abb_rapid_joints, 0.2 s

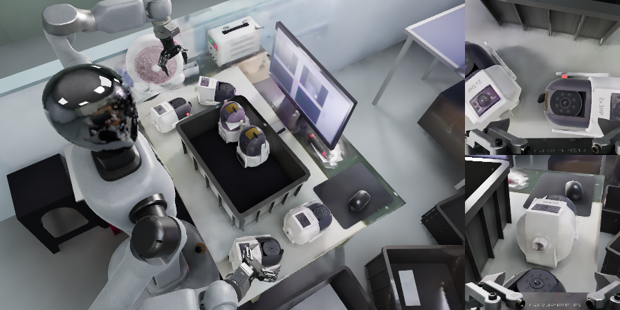R joints -121 74 71 136 20 -33 -38, 297 -331 183, 78 23 -58, 26 -96 -2, 102. L joints 54 19 -6 -91 -29 9 78, 356 534 290, 7 -16 -98, -97 -26 -2, 102. Camera 32 -534 1346, 26 45 -85, 87 -49 0
T_ROB_R: MoveAbsJ [-121.5,73.7,71.1,136.0,20.4,-32.7,-37.5], vmax, fine, tool0;
T_ROB_R: g_MoveTo 101.8;
T_ROB_L: MoveAbsJ [53.8,19.2,-5.6,-90.9,-29.0,8.7,78.4], vmax, fine, tool0;
T_ROB_L: g_MoveTo 101.8;

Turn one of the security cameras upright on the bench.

T_ROB_L: MoveAbsJ [46.7,19.2,5.7,-91.5,-28.9,5.6,78.3], vmax, fine, tool0;
